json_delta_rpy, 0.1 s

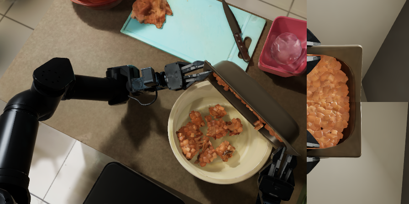R 430 -275 223, 91 19 36, 14 -98 17, 16. L 543 20 222, 56 -74 38, -76 -64 -14, 17. Camera 224 25 902, 22 12 -97, 49 -87 0

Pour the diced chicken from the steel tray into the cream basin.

{"right": {"position": {"x": -1.4, "y": 0.3, "z": -0.2}, "rotation": {"roll": -0.4, "pitch": -1.6, "yaw": 0.0}, "grip": 0.00}, "left": {"position": {"x": -0.8, "y": -0.1, "z": 0.0}, "rotation": {"roll": -0.6, "pitch": -1.4, "yaw": 0.0}, "grip": 0.00}}
